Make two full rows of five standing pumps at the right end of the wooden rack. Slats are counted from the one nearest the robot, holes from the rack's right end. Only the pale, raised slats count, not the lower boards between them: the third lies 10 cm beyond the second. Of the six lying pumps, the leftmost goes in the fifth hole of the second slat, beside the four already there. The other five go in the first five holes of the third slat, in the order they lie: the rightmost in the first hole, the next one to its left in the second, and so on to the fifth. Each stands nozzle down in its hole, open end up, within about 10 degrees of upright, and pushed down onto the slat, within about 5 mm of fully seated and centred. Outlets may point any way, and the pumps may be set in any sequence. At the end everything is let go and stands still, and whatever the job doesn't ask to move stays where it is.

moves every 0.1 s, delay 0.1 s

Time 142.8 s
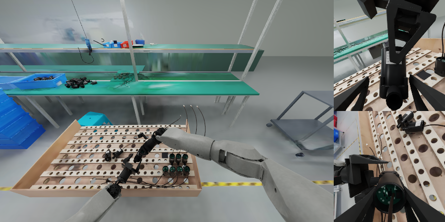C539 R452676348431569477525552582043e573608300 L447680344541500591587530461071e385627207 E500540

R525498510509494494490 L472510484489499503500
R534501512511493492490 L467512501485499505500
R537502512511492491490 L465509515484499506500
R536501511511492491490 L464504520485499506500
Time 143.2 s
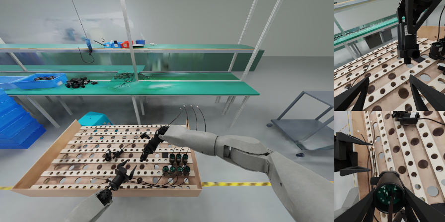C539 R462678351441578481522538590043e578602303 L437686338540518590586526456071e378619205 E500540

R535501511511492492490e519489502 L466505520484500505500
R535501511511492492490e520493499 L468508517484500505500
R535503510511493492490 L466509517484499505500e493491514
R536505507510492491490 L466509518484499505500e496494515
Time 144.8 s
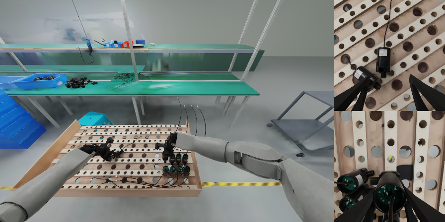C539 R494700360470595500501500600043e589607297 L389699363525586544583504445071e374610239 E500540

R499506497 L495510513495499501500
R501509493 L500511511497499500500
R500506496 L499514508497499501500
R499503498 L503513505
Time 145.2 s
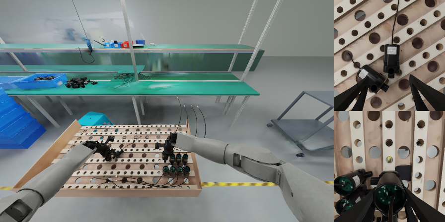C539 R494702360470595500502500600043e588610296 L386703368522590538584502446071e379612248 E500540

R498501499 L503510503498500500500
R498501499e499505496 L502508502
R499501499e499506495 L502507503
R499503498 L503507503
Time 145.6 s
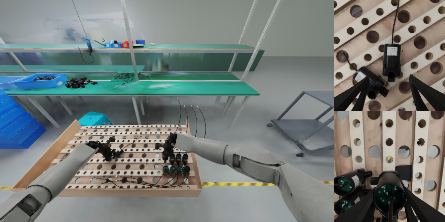C539 R494701361470595501502499600043e587611295 L386707370522590536584501446071e383614251 E500540

R499505496 L505509501
R499503498 L505508500
R499501498 L503505499
L502502499
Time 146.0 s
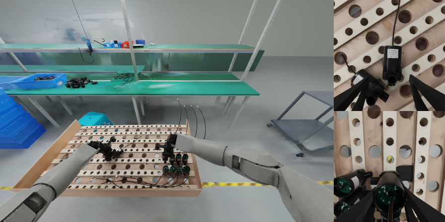C539 R494703360470595500502501600043e587612294 L387710370522591536584501446071e384615253 E500540

hold
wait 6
R500501500 L501502501
R501502500 L502505502499501500500
R501502500 L502505502
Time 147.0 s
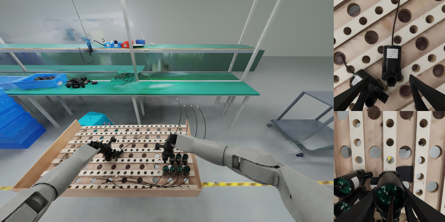C539 R494703360469595500501501600043e587612294 L387712370522591535584500446071e385616254 E500540

R501503499 L504502505
R500504499 L503503505
R500503499 L503503504500501499500
R500503498 L504504503
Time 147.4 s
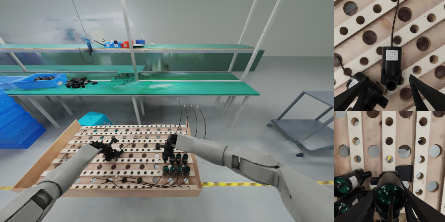C539 R495704361469595500501501600043e587612294 L388713371523591534584500445071e387616256 E500540

R500504498 L503503504
R501504498 L503502504
R501504499 L503503504499501500500
R500504499 L503504504
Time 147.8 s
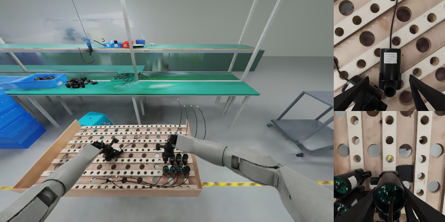C539 R495705360469595500501501600043e586613294 L389715371524591533583499445071e389617258 E500540

R501504499e498505496 L503502505
R500504498e498505495 L504502505
R499504497 L503504504500501499500
R499504497 L502504503
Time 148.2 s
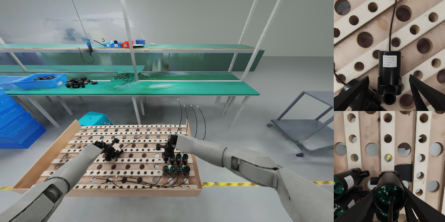C539 R496707361470595501501500600043e586614293 L390718372524591532583498444071e392618260 E500540

R499504498 L503503504
R499505499 L503503504
R499505499 L503503504
R499506499 L503504503
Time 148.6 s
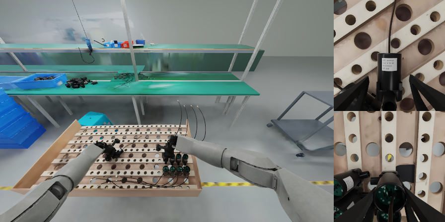C539 R495708361469595500501500600043e585615293 L391720373525591532583498444071e394619262 E500540

R499506499 L503504504
R499505498 L502503503
R499506498 L503503503
R499507498 L502504504
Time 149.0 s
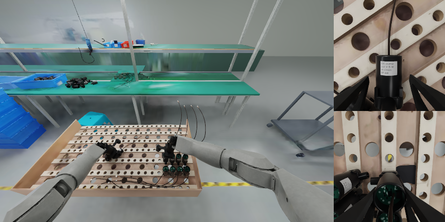C539 R495710360469595500502501600043e584615292 L392722374525591532583497444071e397620264 E500540

R500506499 L502503504
R499505498 L503503504
R499506499 L503504503
R499506499 L502504503
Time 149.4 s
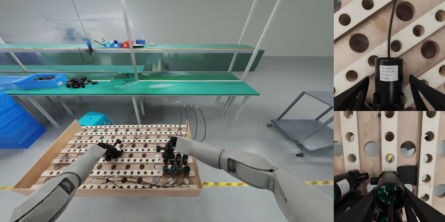C539 R495712360469595499502501600043e583616292 L392724375525591532583498444071e399620266 E500540

R499503498 L502501502
R499501498 L501498502
L500498502
L499498501
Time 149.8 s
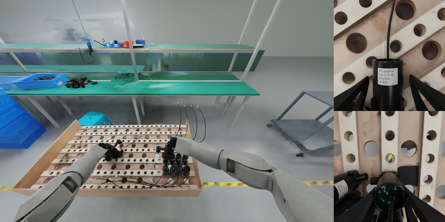C539 R495714360469595499501502600043e582616292 L393725375525591532583497444071e401621267 E500540

L499497502
L500498501
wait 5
R501499500500500500524 L500499500500501500462
R500499500500500500524 L500499500500501500462
R501499500500500500517 L500499500500500500477
L499499500500500500489
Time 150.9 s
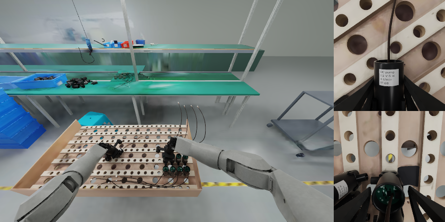C539 R495714360470595499501501600065e582617292 L393725375525591532582498443045e401620267 E500540

L500499499499500500489
L500499500500500500489
hold
R500489500 L501483499
R500478500 L503466499
R499463501 L508458496506500499490
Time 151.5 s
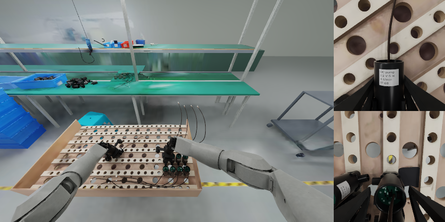C539 R494711359469595499500501600065e583615292 L396720375526591531581497442046e397619264 E500540

R502471505 L502471495506499500490
R502467505 L511472487507500498490
R496466500498503502500 L519484482507500498490
R487463494495503504500 L529488481509501496490
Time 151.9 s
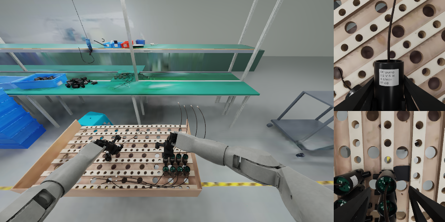C539 R494700361469595500501500600065e587612294 L398708375526588541583502444046e387617254 E500540

R488469497496503503500 L520494485507501498490
R482476496494504504500 L523493485508501497490
R475481493492505507500 L525488486511500497490
R470486491492506507500 L530484486513500497490
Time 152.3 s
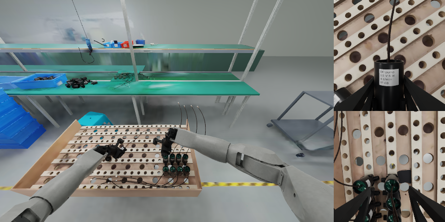C539 R488688360463593496507508599065e589610295 L408705369529581551582506444046e383619242 E500540

R470491488491505507500 L531488482511500497490
R470492487491505507500 L532489481511501496490
R471492488491506507500 L531489481512501496490e501508470
R471490490491506507500 L529488483512500497490e503508471
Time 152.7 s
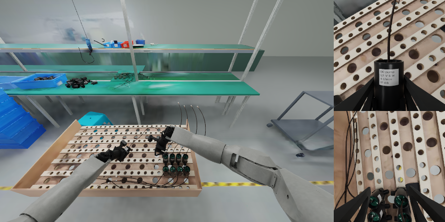C539 R476684356453587488513520597065e583613294 L419699365532569565583512445046e381620231 E500540

R471491490491506507500 L531488483512499497490
R471489490490506507500 L536490481511501496490
R471487489490506507500 L536487483512501495490
R476479491490507508500 L531486486512500496490
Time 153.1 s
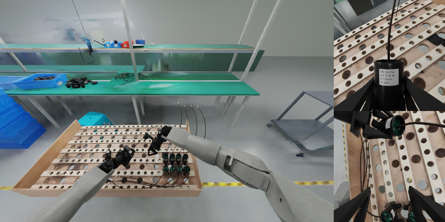C539 R464678353441579482519536591065e577617292 L433694357535554576584518449046e382623220 E500540

R481472493489507509500 L530484486512500496490
R491472495491506507500e505498501 L531484485513500496490
R497475497493504505500e509494503 L532484486513500496490
R502484500497502502500 L520491491507500498490
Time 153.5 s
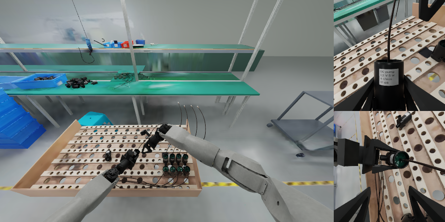C539 R458669351432570478522548585065e575619291 L442689354536540584585523452046e384625215 E500540

R503493503 L516489492507500498490
R501498499 L513485494510500498490
Re506489508 L514481495511500497490
Re507487509 L512486496507500497490e508506490
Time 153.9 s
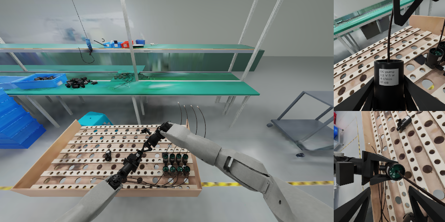C539 R459666351431569478523550583065e576618291 L448685350537530588585526455046e386627211 E500540

R503498503 L508486497506500497490e507505492
R501494506 L504486499506499498490
L504489498505500499490
R499501497e505487509 L502489499505500499490
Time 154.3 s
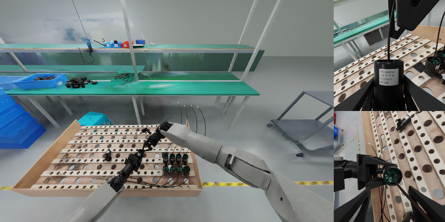C539 R459665352431569478524549584065e578616293 L451681349538522590586528457046e388629208 E500540

R500502497e506485510 L501488500505500498490
R502498503 L501487501505499498490
R500493507 L502488501505499499490
L502491500504500499490
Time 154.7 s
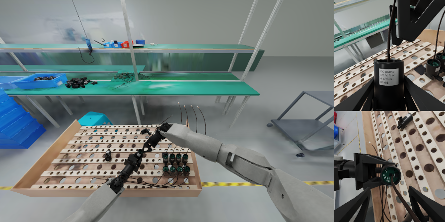C539 R459666351431569478523550583065e579613295 L451679349537517591587529459046e388629207 E500540

R500503496e503491505 L501494500
R500504495e503493504 L500495500
L500496501
R500495503 L500496501
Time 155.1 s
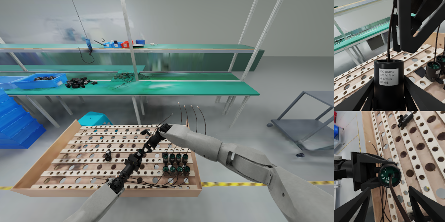C539 R459667350432570477523550583065e579612296 L452678349538515591587529460046e388629207 E500540

R500498501 L500496501
L500497500
L501498500
hold
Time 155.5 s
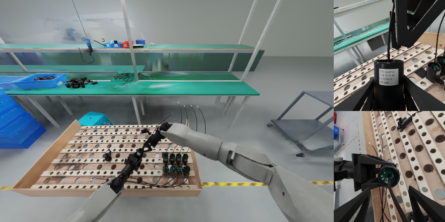C539 R459666351431569478523550583065e580611296 L452677349538514592587529460046e388629207 E500540

hold
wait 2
R495502498
R489506497499499501500
R484511495
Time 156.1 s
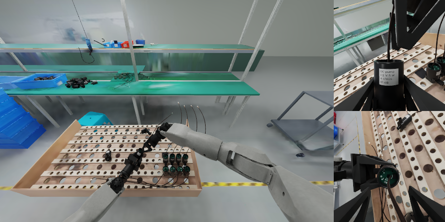C539 R459667351431569478524550584065e579611297 L452677349538514592587529460046e388629207 E500540

R478513493e482497504
R479512491e484496504
R484510494
R491501500500500501469
